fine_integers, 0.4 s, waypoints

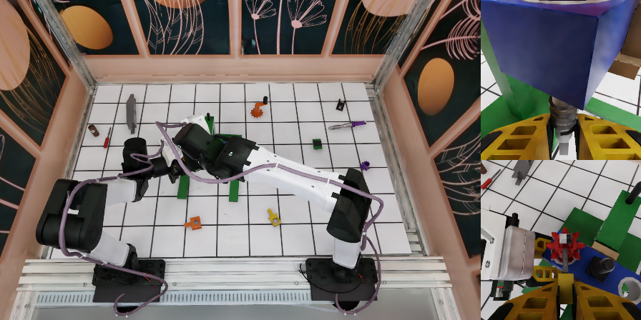R 281 102 241, 63 34 -69, 46 -89 -2, 9. L 318 128 128, 44 -86 -27, -89 -46 0, 15. Camera -167 -5 967, 49 -1 -87, -1 -100 1
28127,10159,24113,-26429,-6345,-11163,925,31811,12769,12834,17973,-10891,13554,1527

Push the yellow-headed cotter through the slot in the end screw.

28187,10554,24004,-26479,-6228,-11105,0,31813,12775,12819,17987,-10867,13538,0
